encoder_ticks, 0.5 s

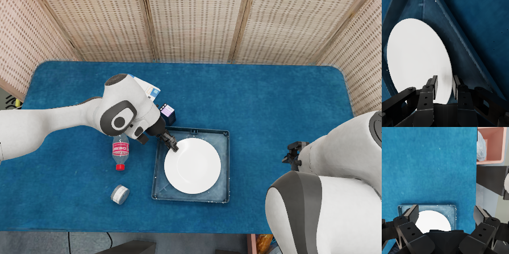R joints 0 -41 1 -154 1 113 45, 331 -242 301, 1 0 -100, -100 -2 -1, 85. L joints 60 63 -67 -125 36 129 139, 465 81 41, -31 -47 -83, 46 69 -56, 25. Camera 216 -14 875, 37 4 -93, 10 -99 0
2052,1582,2060,298,2058,3339,2556,85,2734,2764,1290,630,2458,3516,3630,25

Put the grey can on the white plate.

2052,1582,2060,298,2058,3339,2556,85,2895,2671,1128,603,2434,3368,3601,25
